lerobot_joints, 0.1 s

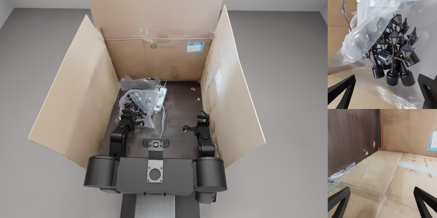R joints 3 6 -5 -139 79 68 3, 371 -235 194, 93 -2 -37, 37 0 93, 99. L joints 3 -5 0 120 -74 -65 -6, 425 189 107, 84 -10 -54, -54 -4 -84, 99. Camera -139 -39 1207, 49 2 -87, 2 -100 -1
{"right_j1.pos": 2.8, "right_j2.pos": 6.2, "right_j3.pos": -5.5, "right_j4.pos": -139.1, "right_j5.pos": 79.2, "right_j6.pos": 68.2, "right_j7.pos": 3.4, "right_grip.pos": 99, "left_j1.pos": 2.5, "left_j2.pos": -5.1, "left_j3.pos": -0.2, "left_j4.pos": 120.1, "left_j5.pos": -74.2, "left_j6.pos": -64.9, "left_j7.pos": -6.1, "left_grip.pos": 99}

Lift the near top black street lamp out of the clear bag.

{"right_j1.pos": 2.8, "right_j2.pos": 6.2, "right_j3.pos": -5.5, "right_j4.pos": -139.1, "right_j5.pos": 79.2, "right_j6.pos": 68.2, "right_j7.pos": 3.4, "right_grip.pos": 99, "left_j1.pos": 3.1, "left_j2.pos": -5.7, "left_j3.pos": -0.8, "left_j4.pos": 121.3, "left_j5.pos": -78.6, "left_j6.pos": -67.5, "left_j7.pos": -3.9, "left_grip.pos": 99}
